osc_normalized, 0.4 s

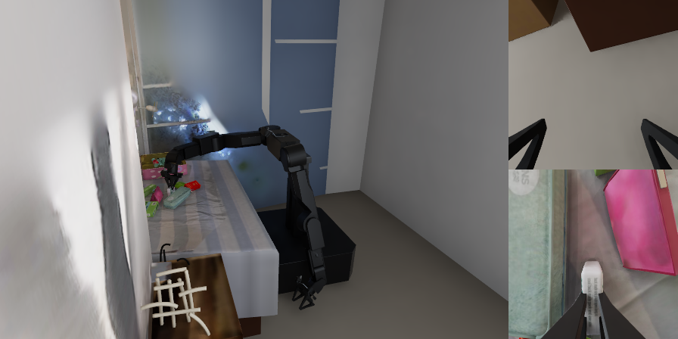R 752 5 48, 17 30 -94, 87 -48 0, 9. L 156 455 -492, 79 20 -58, 0 -95 -32, 99. Base. Camera 715 1674 796, -24 -90 -37, -97 25 0

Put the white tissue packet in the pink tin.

[-0.031, -0.046, 0.185, -0.036, 0.036, -0.038, 1.00, 0.000, 0.000, 0.000, 0.000, 0.000, 0.000, -0.99, 0.000, 0.000, 0.000]
